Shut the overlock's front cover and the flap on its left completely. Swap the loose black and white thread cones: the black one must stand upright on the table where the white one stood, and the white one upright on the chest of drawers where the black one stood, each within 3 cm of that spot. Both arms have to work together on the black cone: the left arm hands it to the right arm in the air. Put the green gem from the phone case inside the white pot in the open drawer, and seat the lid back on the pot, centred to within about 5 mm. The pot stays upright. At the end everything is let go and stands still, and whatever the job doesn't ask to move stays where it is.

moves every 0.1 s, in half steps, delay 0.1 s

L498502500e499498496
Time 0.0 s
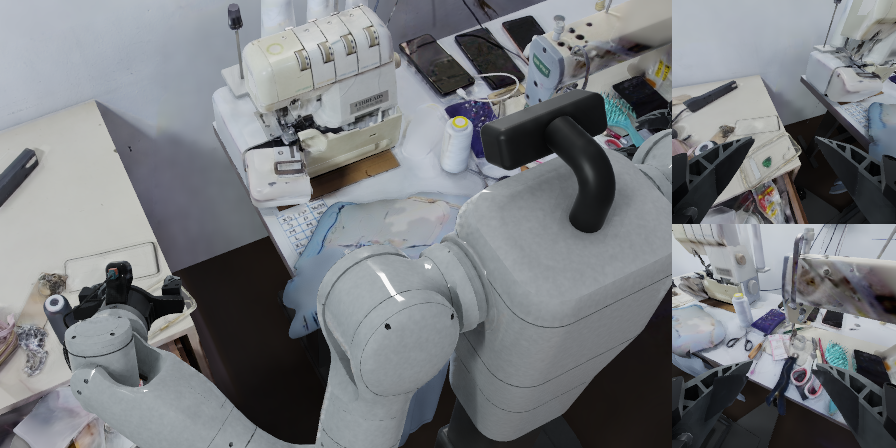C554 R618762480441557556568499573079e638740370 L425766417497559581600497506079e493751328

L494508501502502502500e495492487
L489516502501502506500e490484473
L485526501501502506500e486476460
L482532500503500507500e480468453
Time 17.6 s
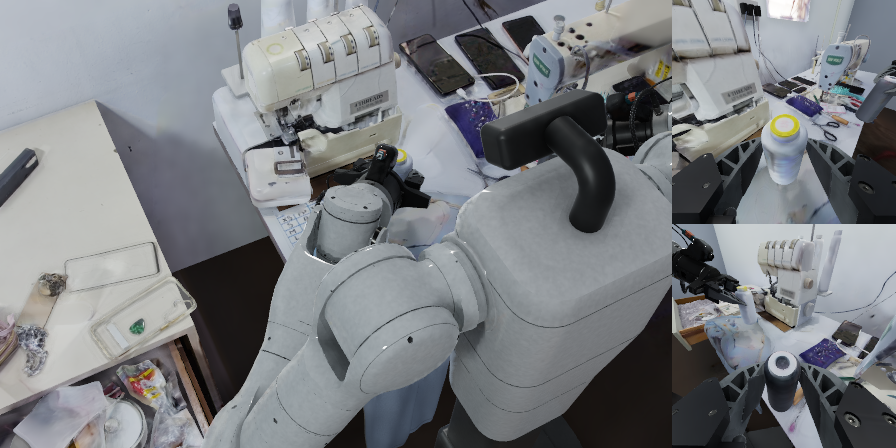C554 R585757473418550528532500595037e651733378 L521760463534549580592499461046e470743339

L380504433
L381506435499502504490
L379508436
L372512439497492503490
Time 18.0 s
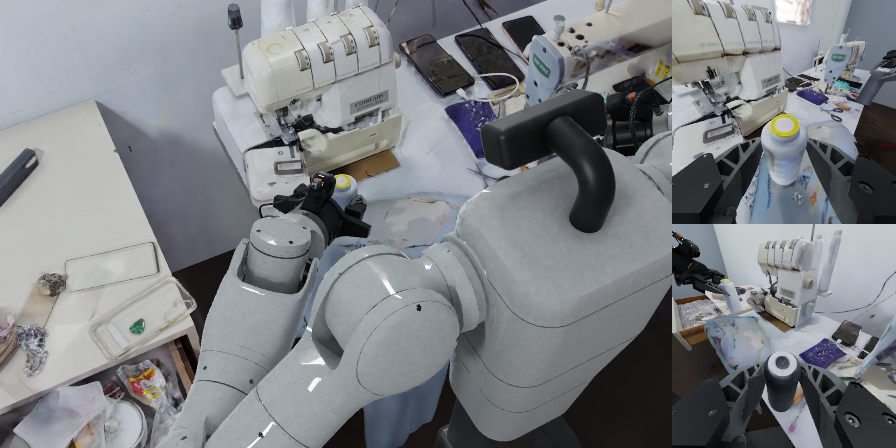C554 R585757473418550528532500595037e651733378 L499759450536548580591499459046e459723320

L372516441495484503490
L373518443496478501490
L368516448498472502490
L368514450500472502490
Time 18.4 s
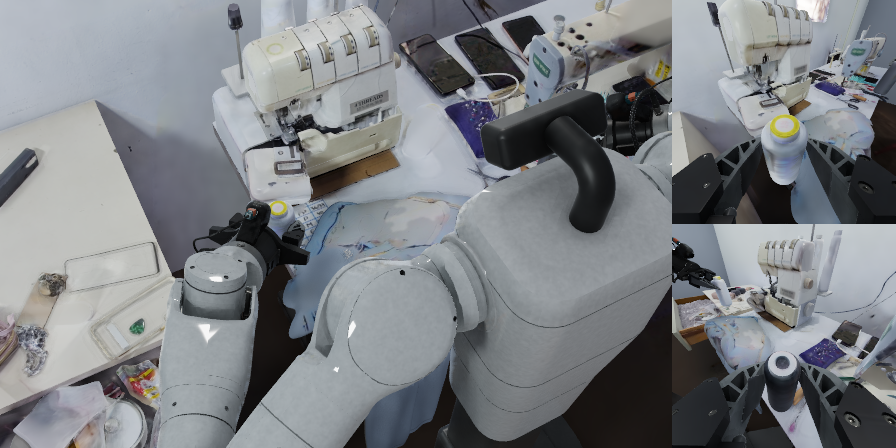C554 R585757473418550528532500595037e651733378 L474761439527550582595499469046e463713308

L369512453500472502490
L369514455500472502490e523496480
L371516455500474500490e513494488
R487500505 L370524457498472500490
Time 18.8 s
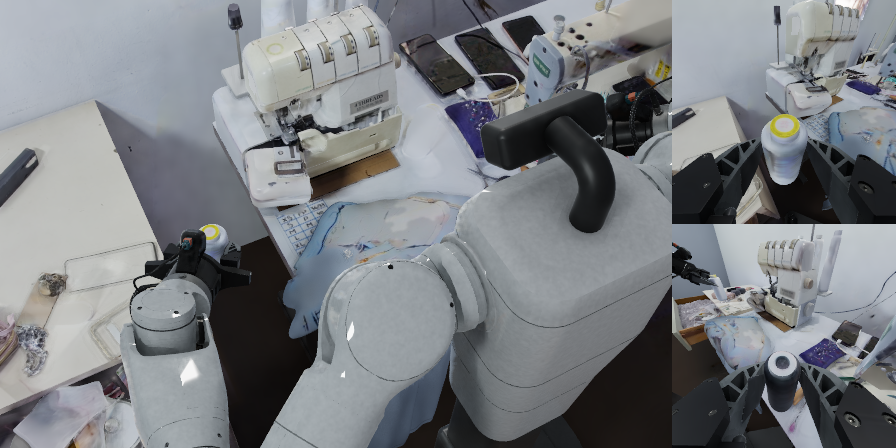C554 R585757473418550528532500595037e651734378 L449763430511549586599500488046e470714302

R471500510500504500490 L369528463498470500490
R436500519498508500490 L369530471500460500490
R409496525500510500490 L368534475500452502490
R384494536502512502490 L378544479500448500490
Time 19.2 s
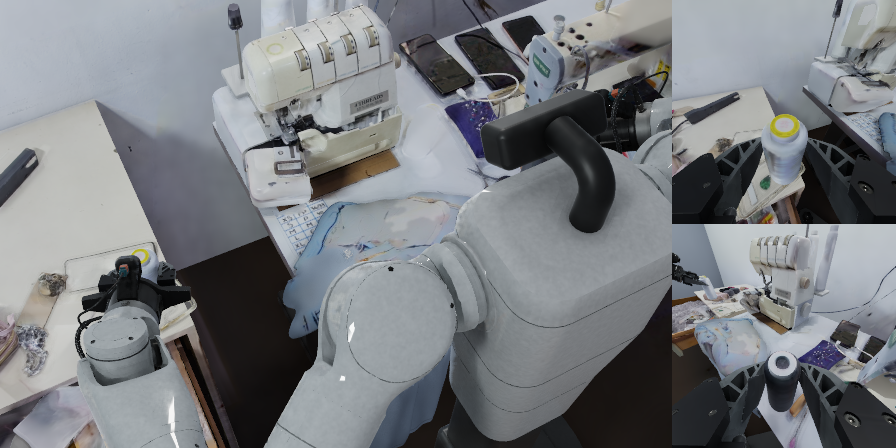C554 R578758476420551532538500593037e649736381 L422768423488550586599500513046e471716303

R374492544502516502490 L381548484500448498490
R384496563502520502490 L384552489500450498490
R398498580501522504490 L383552493500450500490
R434530565501516504490 L413558497500462498490
